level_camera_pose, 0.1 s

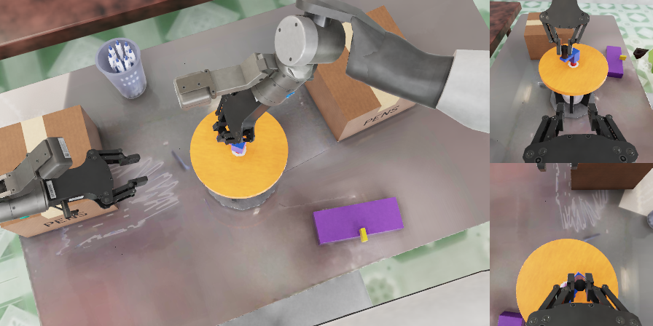R -39 823 293, -48 86 -16, -31 0 95, 14. L -170 804 224, 87 37 33, 36 0 -93, 31. Camera 1045, 0 96 28, 100 0 0
R490706323452586484469500595014 L458701306587537533536500407031

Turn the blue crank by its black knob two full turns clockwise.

R493706327452587484469500595000 L458701306587537533536500407032
